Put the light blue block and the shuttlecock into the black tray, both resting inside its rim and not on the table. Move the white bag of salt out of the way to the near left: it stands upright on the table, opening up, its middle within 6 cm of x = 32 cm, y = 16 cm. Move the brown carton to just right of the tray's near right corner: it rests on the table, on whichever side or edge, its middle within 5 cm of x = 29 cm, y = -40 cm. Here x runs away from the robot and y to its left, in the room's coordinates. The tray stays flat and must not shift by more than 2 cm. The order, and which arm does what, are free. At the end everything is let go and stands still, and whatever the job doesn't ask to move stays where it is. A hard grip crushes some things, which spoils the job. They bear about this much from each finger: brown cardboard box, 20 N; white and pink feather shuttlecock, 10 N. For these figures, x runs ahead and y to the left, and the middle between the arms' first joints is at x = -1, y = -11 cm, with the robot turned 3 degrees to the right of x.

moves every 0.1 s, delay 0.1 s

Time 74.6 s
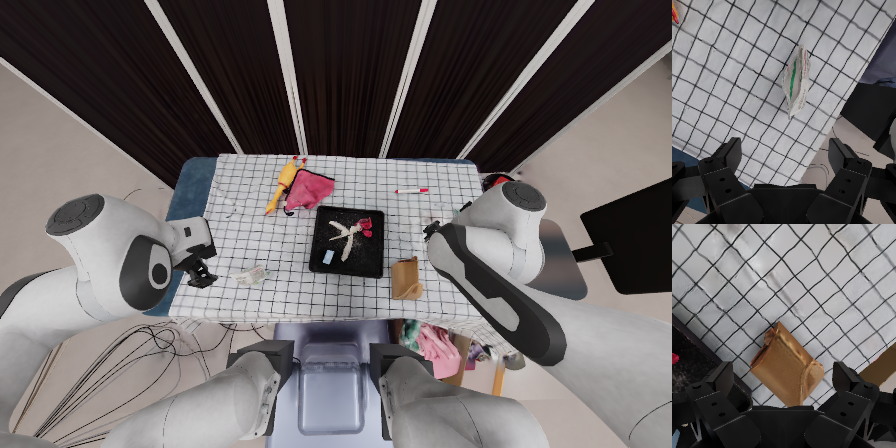C568 R580666298500600500568500427085e564546196 L414651282500600500543500410075e448553173

hold
hold
hold
hold
hold
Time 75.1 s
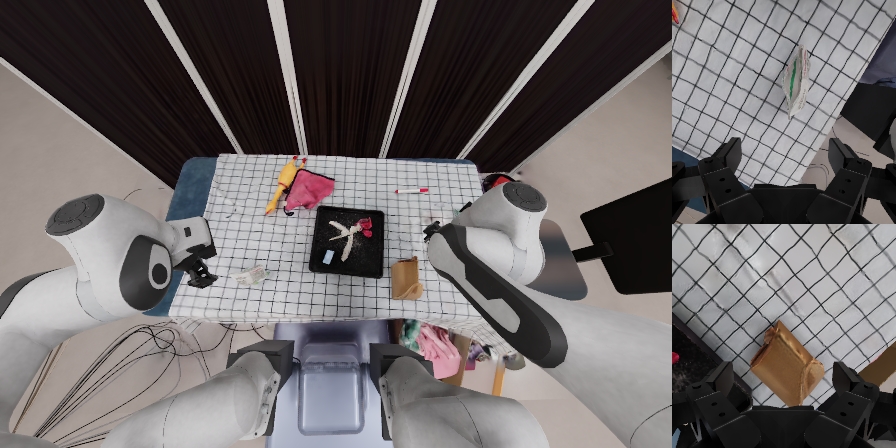C568 R580666298500600500568500427085e564546196 L414651282500600500543500410075e448553173

hold
hold
hold
hold
hold
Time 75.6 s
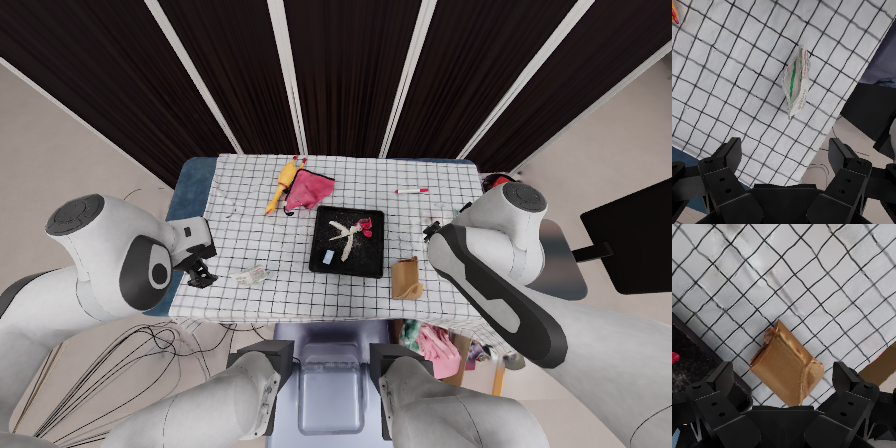C568 R580666298500600500568500427085e564546196 L414651282500600500543500410075e448553173

done
